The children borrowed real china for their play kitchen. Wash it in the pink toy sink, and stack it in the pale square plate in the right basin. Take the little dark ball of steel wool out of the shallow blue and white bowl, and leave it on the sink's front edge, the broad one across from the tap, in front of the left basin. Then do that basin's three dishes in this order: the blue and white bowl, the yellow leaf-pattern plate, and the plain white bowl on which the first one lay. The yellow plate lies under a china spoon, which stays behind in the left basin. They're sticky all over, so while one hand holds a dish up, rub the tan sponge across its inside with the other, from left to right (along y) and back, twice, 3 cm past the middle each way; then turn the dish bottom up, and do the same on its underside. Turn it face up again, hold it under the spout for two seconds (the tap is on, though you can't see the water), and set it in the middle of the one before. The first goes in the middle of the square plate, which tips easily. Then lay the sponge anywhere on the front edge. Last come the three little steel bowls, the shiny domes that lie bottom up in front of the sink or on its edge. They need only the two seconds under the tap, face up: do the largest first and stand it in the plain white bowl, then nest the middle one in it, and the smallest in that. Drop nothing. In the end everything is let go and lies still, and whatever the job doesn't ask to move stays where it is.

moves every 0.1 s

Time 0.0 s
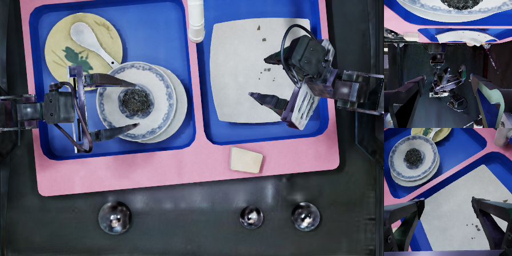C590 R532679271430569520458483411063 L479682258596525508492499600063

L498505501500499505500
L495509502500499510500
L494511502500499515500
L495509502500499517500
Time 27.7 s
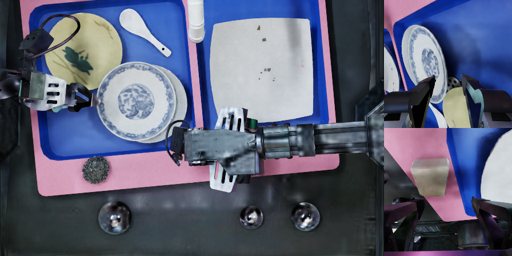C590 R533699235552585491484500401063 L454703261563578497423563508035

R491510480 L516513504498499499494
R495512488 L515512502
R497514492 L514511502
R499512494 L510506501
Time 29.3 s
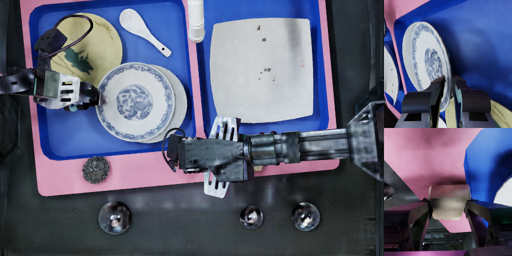C590 R532705232552585491483500401037 L459704261564576496424564505006

R508453497500497511490 L509461498500506494494
R512455499501497516490 L515456498499508490495
R515465500502496517490 L520454498499508487500
R516473500501496515490 L520460498498507488500
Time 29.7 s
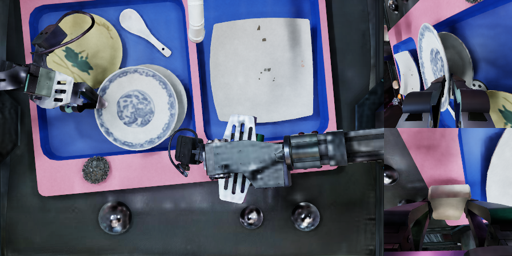C590 R534694233538592493485498401037 L462692258570570487431571511005

R517472501501495517490 L529463493497508486496
R520470503502495519490 L539465490496509483496
R520470503502495520490 L543469487495509483496
R519472502502495519490 L543473487494508484496
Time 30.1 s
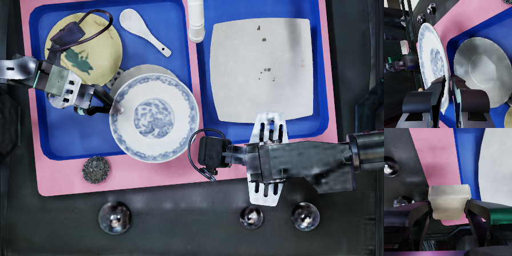C590 R540685234518598496490498401037 L473682255579556476446583517005

R515478502501496515490 L536477487495507487496
R516479501501495515490 L535478487495507487496
R518477502502495516490 L538477486495508485496
R515480501502496514490 L533478488496507487496
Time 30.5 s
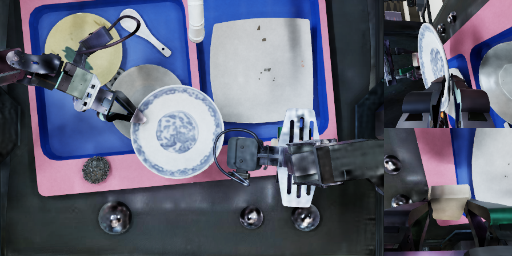C590 R545677236499600498494498400037 L483677250583544466460590517005

R517480502501496515490 L526481491496505490496
R519477504502496517490 L522483493497504491496
R517478502502495517490 L516487496498503493496
R514482501501496514490 L510490498499501496496
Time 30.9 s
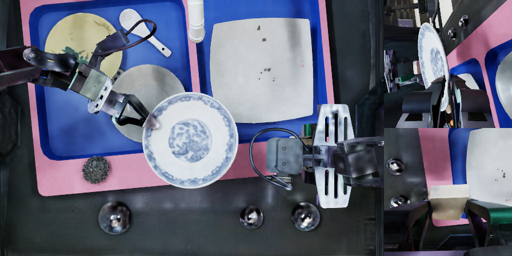C590 R550670237480598499498498400037 L488674248584537461467593516005

R505487501501499511490 L507491499500500497496
R496489502502501510490 L506492498
R485486502502504513490 L506490500500500497496
R479481503503505516490 L506491500500500497496
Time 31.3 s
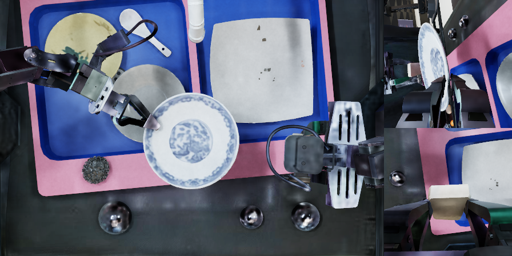C590 R548665239468595501496500400037 L489674248584537461467593517005

R476478504503506519490 L506491501500500497496
R475476504503506520490 L506490501500500497496
R473474504503506521490 L505492500
R475476503503505519490 L505492500
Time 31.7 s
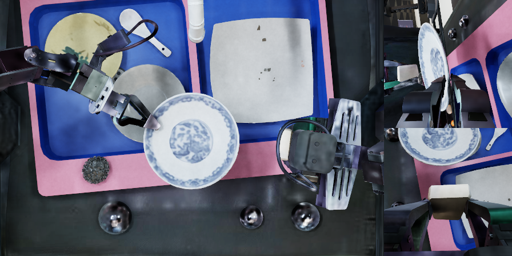C590 R538657241446584508486501401037 L489674248584537460467593517005

R484484501502503513490 L505492500499500497496
R487486501502503511490 L505492500499500497496
R488488501502503510490 L505492500
R488489501502502510490 L505492501
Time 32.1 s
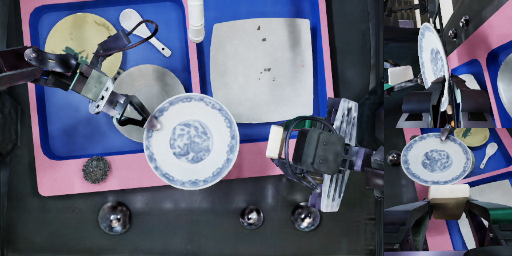C590 R533652242435575513481500402037 L489674248584537460467593517005

R490491500502501508490 L505493501
R493493499502501506490 L505492501
R494494499501501505490 L505493501
R494495499501501505490 L505492501
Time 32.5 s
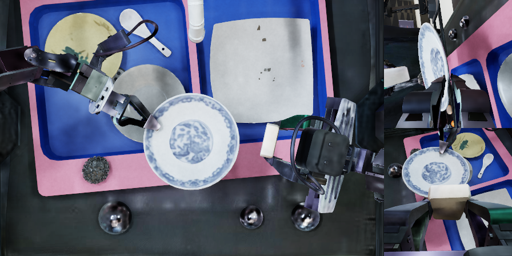C590 R530649243430570515478499402037 L489674248584537460467593517005

R494495499501501505490 L505492501
R494496499502501505490 L506492501
R496498498501500503490 L505493501
R498500497 L505493501
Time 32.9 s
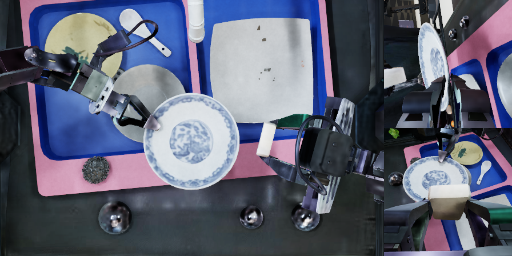C590 R528647243426566517477499403037 L489674248584537460467593517005

R499502498 L505492501
R500502498 L505493500
R500502498 L505493501
R500502499 L505492500
R500502498 L505492501
R500503498 L505492500
R500501498 L505493501
R500502498 L505492501
R500502498 L505492501
R500502498 L505492501
R501502499 L505492501
R500502498 L505492501
R500501498 L505493500
R500502498 L505492501
R501502499 L505492501
R500502498 L505493501
R500501498 L505493501
R494503498 L505492501
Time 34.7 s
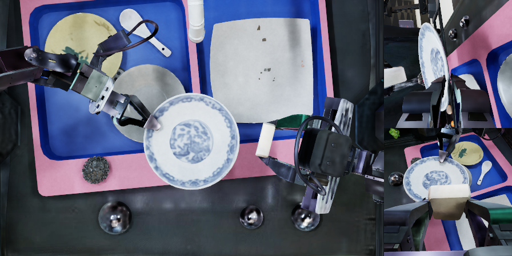C590 R528647243426566517477499403037 L489674248584537460467593516005

R488505498501500501490 L505492501
R475506499501500503490 L505492501
R466507500502500504490 L505492501
R468505501501500504490 L505492501
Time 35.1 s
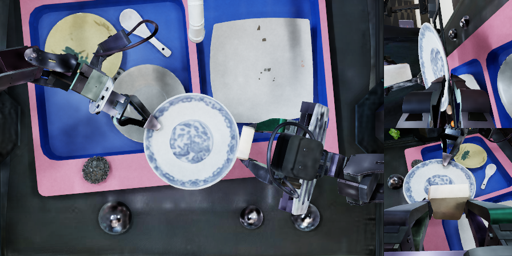C590 R520651242425565517478500402037 L489674248584537460467593516005

R466504501501500505490 L505493500
R462503501501501506490 L505492501
R460503500501500506490 L505493501
R460503499501500506490 L505492501
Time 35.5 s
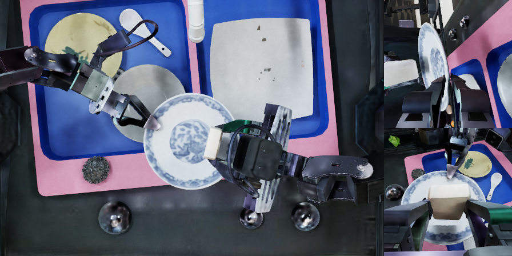C590 R508655242423561518478500403036 L489674248584537460467593516005

R459503500501500506490 L505492501
R463503500501500506490 L505493500
R467507500501500505490 L505492501
R469511500501500505490 L505492501
